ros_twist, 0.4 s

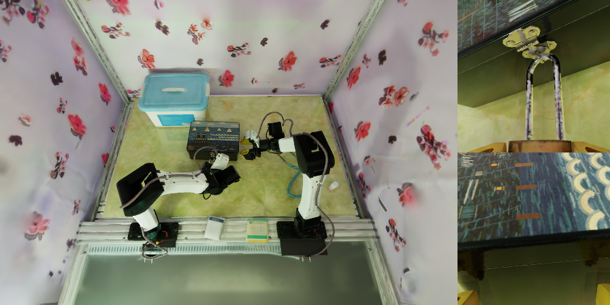R 374 -71 52, 9 93 -37, 100 -10 -1, 55. L 267 73 75, 78 16 -60, -19 -86 -48, 29. Camera -165 -3 950, 50 -1 -87, -1 -100 0

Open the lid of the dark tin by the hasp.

right_twist: {linear: {x: -0.001, y: 0.003, z: 0.000}, angular: {x: 0.00, y: 0.00, z: 0.00}}
right_gripper: {position: 0.056}
left_twist: {linear: {x: 0.003, y: 0.028, z: 0.006}, angular: {x: 0.36, y: -0.12, z: -0.50}}
left_gripper: {position: 0.019}
